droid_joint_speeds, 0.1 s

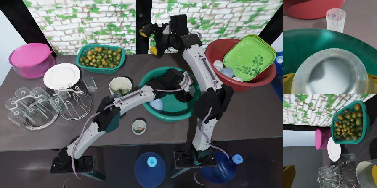R joints 15 110 120 -41 -33 59, 482 -86 361, 56 72 -42, -8 -46 -88, 94. L joints -59 148 139 -24 11 7, 332 -300 148, 27 -80 -54, -95 -32 -1, 77. Camera -147 -27 854, 55 -3 -84, -4 -100 0

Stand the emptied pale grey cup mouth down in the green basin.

[0.00, 0.00, 0.00, 0.00, 0.00, 0.00, 0.00, -0.01, 0.25, 0.07, -0.02, -0.04, 0.00, 0.61]
